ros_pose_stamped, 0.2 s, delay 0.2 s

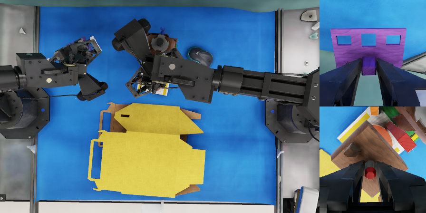R 103 14 152, 13 10 -99, 61 -79 0, 12. L 194 264 91, 52 28 -80, -47 88 0, 15. Camera 3 -3 722, 2 0 -100, 2 -100 0
right_pose: {position: {x: 0.1032, y: 0.0144, z: 0.1524}, orientation: {x: -0.943, y: -0.323, z: -0.076, w: 0.026}}
right_gripper: {position: 0.0116}
left_pose: {position: {x: 0.1942, y: 0.2639, z: 0.0913}, orientation: {x: -0.231, y: 0.921, z: 0.076, w: 0.304}}
left_gripper: {position: 0.0153}

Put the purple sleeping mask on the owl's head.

right_pose: {position: {x: 0.1016, y: 0.0138, z: 0.1274}, orientation: {x: -0.943, y: -0.322, z: -0.076, w: 0.026}}
right_gripper: {position: 0.0000}
left_pose: {position: {x: 0.1941, y: 0.2640, z: 0.0912}, orientation: {x: -0.231, y: 0.921, z: 0.076, w: 0.303}}
left_gripper: {position: 0.0000}
